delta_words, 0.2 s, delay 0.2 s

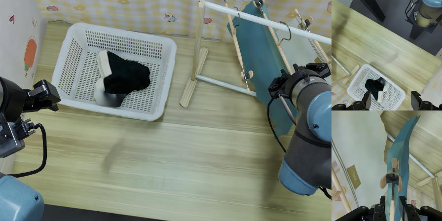R 294 902 370, 5 80 60, -90 30 -32, 26. L -238 727 217, 15 98 15, -90 20 -39, 68. Camera 1255, 0 96 29, 100 0 0

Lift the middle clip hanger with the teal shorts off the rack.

R down 1 away 1 tipaway 0 close 26 L right 15 up 8 near 32 tipnear 9 ccw 12 tipright 7 close 8
